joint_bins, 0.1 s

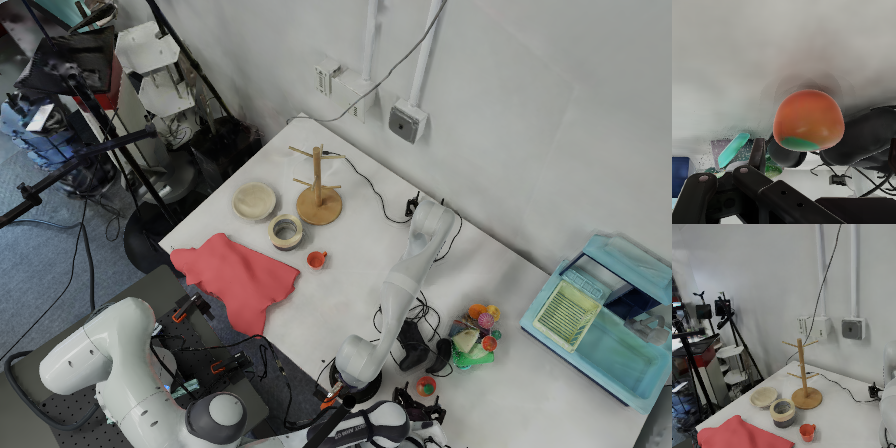R joints -86 87 53 -65 -4 135 -96, 573 -537 51, 70 35 -63, -43 90 2, 88. Camera 256 -511 1484, 29 35 -89, 77 -64 1

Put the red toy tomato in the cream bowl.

132 129 126 132 132 128 126 255
